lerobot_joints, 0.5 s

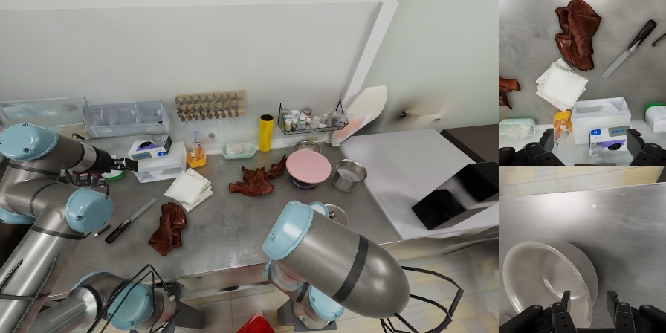R joints 54 -97 160 -181 -97 -47, 332 -425 34, 30 -37 -88, -10 90 -42, 48. L joints 73 -127 112 -104 -81 -16, 371 374 410, 51 0 -86, -3 100 -1, 88. Camera -84 -54 925, 66 -3 -75, -3 -100 0
{"right_j1.pos": 53.9, "right_j2.pos": -96.8, "right_j3.pos": 160.0, "right_j4.pos": -181.0, "right_j5.pos": -97.1, "right_j6.pos": -47.2, "right_grip.pos": 55, "left_j1.pos": 73.2, "left_j2.pos": -127.4, "left_j3.pos": 112.1, "left_j4.pos": -104.0, "left_j5.pos": -81.4, "left_j6.pos": -16.2, "left_grip.pos": 100}

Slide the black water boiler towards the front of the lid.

{"right_j1.pos": 54.8, "right_j2.pos": -109.7, "right_j3.pos": 158.2, "right_j4.pos": -166.3, "right_j5.pos": -97.6, "right_j6.pos": -46.5, "right_grip.pos": 55, "left_j1.pos": 73.2, "left_j2.pos": -127.4, "left_j3.pos": 112.1, "left_j4.pos": -104.0, "left_j5.pos": -81.4, "left_j6.pos": -16.2, "left_grip.pos": 100}
